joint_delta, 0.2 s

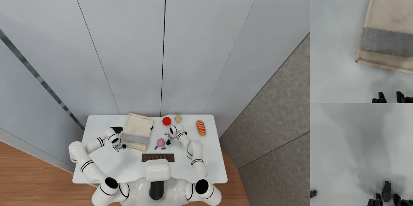R joints 70 113 -123 -23 65 63 137, 426 -98 20, 9 11 -99, -90 43 -4, 28. L joints -47 -64 142 94 -78 -64 -53, 333 270 132, 11 0 -99, 1 -100 0, 28. Camera -83 1 1403, 55 1 -84, 0 -100 -1

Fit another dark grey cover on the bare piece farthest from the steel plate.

R503509502519502490491495
